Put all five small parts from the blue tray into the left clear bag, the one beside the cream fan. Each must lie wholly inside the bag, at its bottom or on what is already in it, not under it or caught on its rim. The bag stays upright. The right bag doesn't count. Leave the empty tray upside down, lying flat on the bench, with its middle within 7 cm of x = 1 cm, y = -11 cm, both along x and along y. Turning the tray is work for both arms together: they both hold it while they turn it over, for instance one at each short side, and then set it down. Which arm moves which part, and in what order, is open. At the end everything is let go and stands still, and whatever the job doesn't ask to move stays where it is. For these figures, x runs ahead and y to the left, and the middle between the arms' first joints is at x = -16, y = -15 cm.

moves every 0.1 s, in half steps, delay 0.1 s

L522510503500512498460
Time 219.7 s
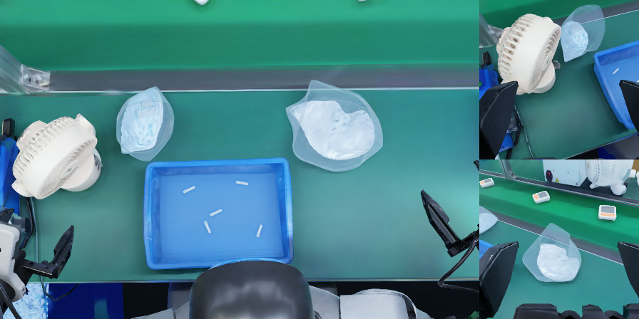C579 R563679279453528584588504548082e571696221 L428685266522560577596500473082e426677199

L544520505498522498460
L586536510500554494460
L616550510503582492470
L618552508510598495482
L610550505514602497494
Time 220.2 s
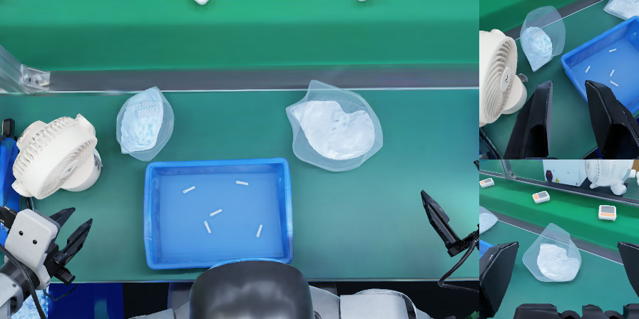C579 R563679279453528584588504548082e571696221 L445692268554557562577497436020e425679202

L598546503522604501500
L588546500526602506500
L578548495531598516500
L571548493535594522500
L561548490534584530500
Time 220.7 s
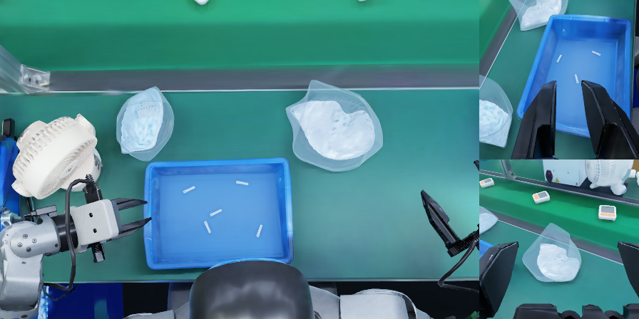C579 R563679279453528584588504548082e571696221 L464701270581554521512520403020e421679215

L551546489532576534500
L541544489526562536500e495446568
L533542488520552533500e500482558
L529550486517550541500
L533556484517554551500
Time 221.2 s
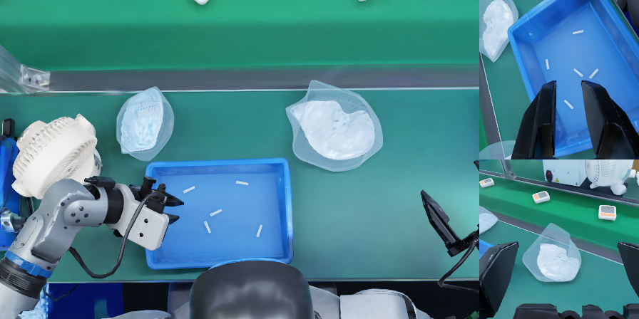C579 R563679279453528584588504548082e571696221 L474707270569573499458539418020e421675233

L527568486517558569500
L521576489517560579500
L513580493513554579500
L502584494509546575500e565500601
L496588496504530554500
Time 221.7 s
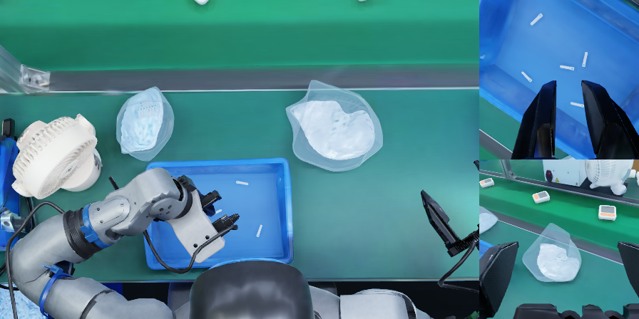C579 R563679279453528584588504548082e571696221 L482721269522597489413514452020e429686253

L494592496502518536500
L496574498501506516500
L500546506506504506500e509496511
L500518506506502502500e501484510
L500506502
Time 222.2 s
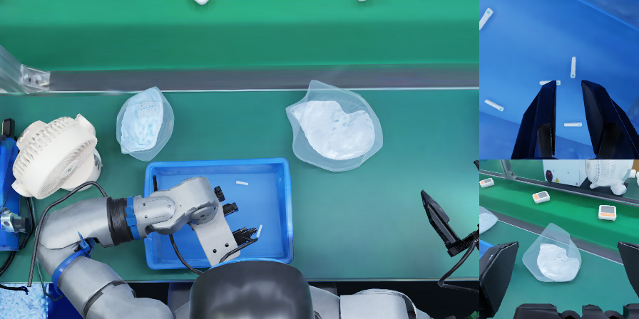C579 R563679279453528584588504548082e571696221 L481736269505599489409500459020e435688260

hold
L502494502
L504494504
L504494504
L502494502
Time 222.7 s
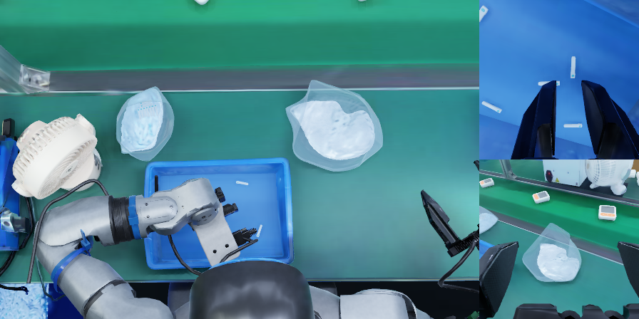C579 R563679279453528584588504548082e571696221 L481736269505599489409500458020e435686261

L502496500
hold
hold
hold
L498510498
L494518494
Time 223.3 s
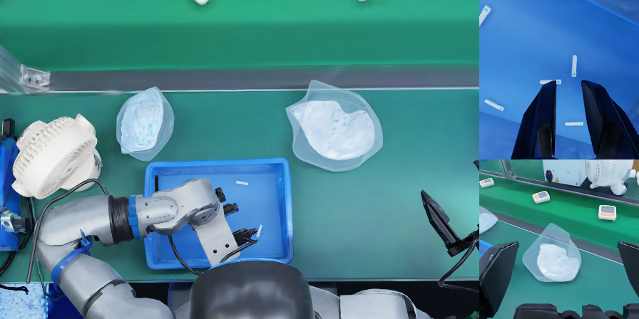C579 R563679279453528584588504548082e571696221 L481736269506599489409501459020e435686261

L491530491500502500500
L490536493e496496498
L492534495e500494502
L492530497
L494524496
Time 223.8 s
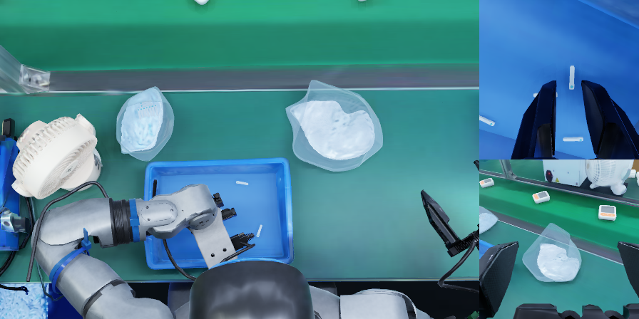C579 R563679279453528584588504548082e571696221 L480742267506599489409501459020e434686260

L496516500
L498508500
L500506500
L500504498500502500492
L500504498500502500492
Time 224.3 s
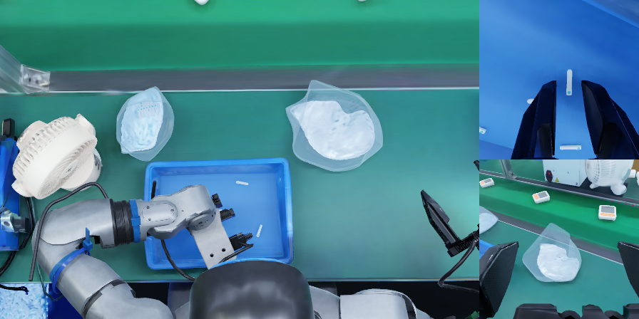C579 R563679279453528584588504548082e571696221 L480744267506599489409500459017e434687260

L500504498500502500489
L502504500500500498492
L506502500
L510502503
L510502503
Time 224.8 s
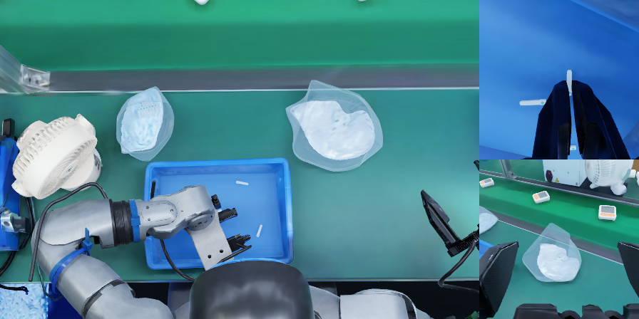C579 R563679279453528584588504548082e571696221 L478744266503599488408498460004e434685260

L510502503
L510484505502500494496
L510466507
L497418516508496501500
L482384523514492505500e482422503
L462374556536482508500e473408488
L445384576551476511498
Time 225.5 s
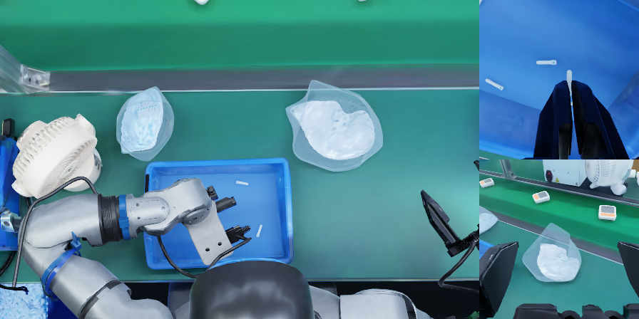C579 R563679279453528584588504548082e571696221 L476726274504600502410504456003e431677259

L427424605563470512498
L415452627569470513498
L417484627561474512498
L422500613551480511498
L442506580533486510498
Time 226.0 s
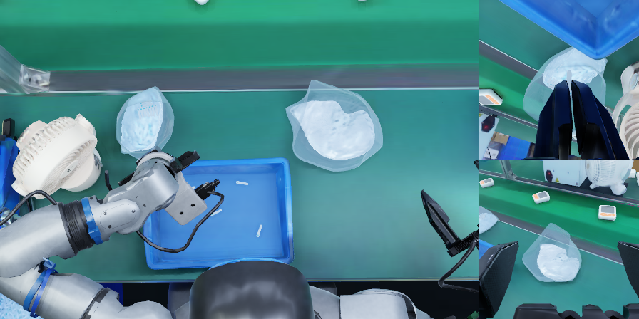C579 R563679279453528584588504548082e571696221 L461716297492589544419520445003e426669254

L456504555524490508498
L478500531512494505498
L489498515506496502498
L493496508
L494496506
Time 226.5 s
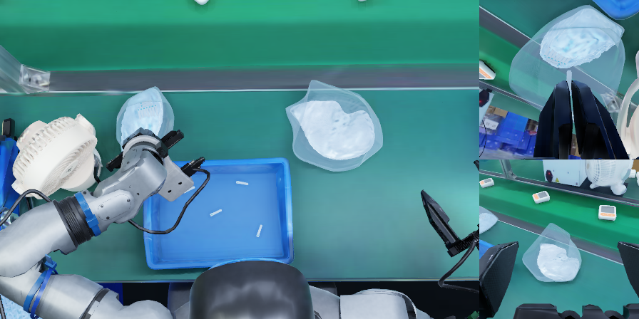C579 R563679279453528584588504548082e571696221 L456718303488585551421523443003e426670253

L496496506
L496496506
L496496504
L498498502
hold
hold
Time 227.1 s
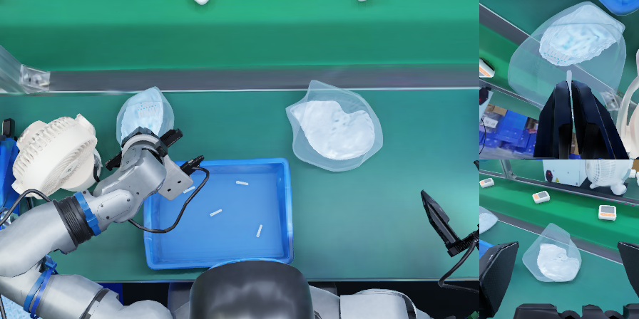C579 R563679279453528584588504548082e571696221 L455717304487584552421523443003e426671254

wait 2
L497516512
L495534522
L490548529
L488554529
L488546527
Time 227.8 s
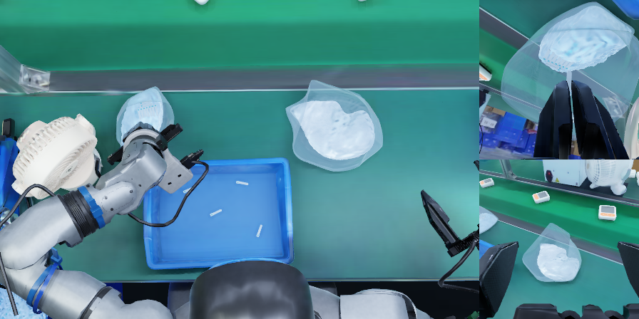C579 R563679279453528584588504548082e571696221 L454724308487584552422523442003e427673255

L490538523
L493524516
L495516510
L498508504502502500514
L500504500500502500510
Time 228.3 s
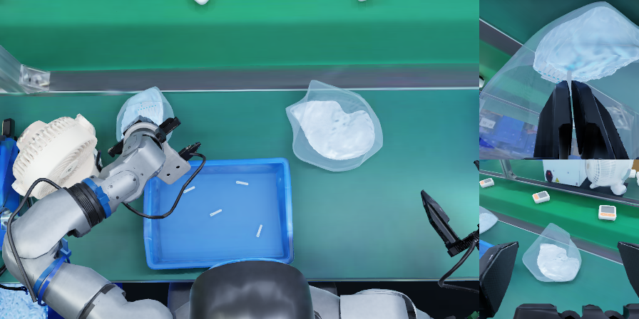C579 R563679279453528584588504548082e571696221 L453729312487584552422523442006e429676257

L500502500500502500506
hold
hold
hold
L507482486
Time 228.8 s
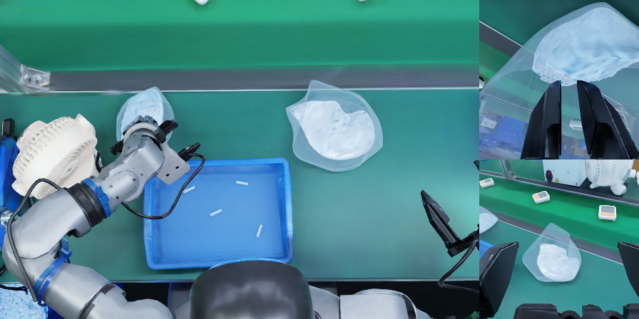C579 R563679279453528584588504548082e571696221 L453730312487584552421523443013e429676257

L512462475
L540436443496508502500
L566422420492516501500
L593432400478538505507
L605450393466554506507
